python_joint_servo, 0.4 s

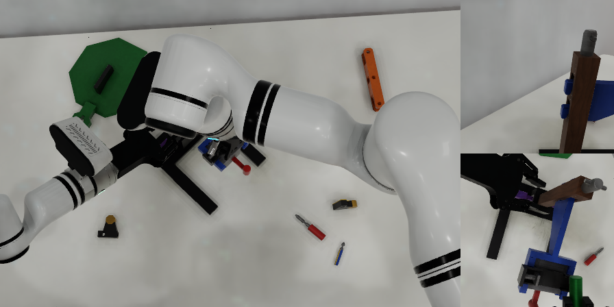R joints 100 101 -140 -51 77 92 10, 390 -45 223, 18 -21 -96, 81 -52 27, 13. L joints -32 -97 147 48 -5 30 -47, 450 76 94, 56 -66 -49, -76 -65 0, 32. Camera 111 -3 1038, 29 -3 -96, -9 -100 0
right.servo_j([1.743, 1.768, -2.444, -0.894, 1.350, 1.608, 0.169])
right.gripper.move(0.013)
left.servo_j([-0.555, -1.692, 2.561, 0.833, -0.094, 0.518, -0.818])
left.gripper.move(0.032)

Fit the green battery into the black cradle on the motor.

right.servo_j([1.794, 1.833, -2.449, -0.784, 1.347, 1.591, 0.087])
right.gripper.move(0.000)
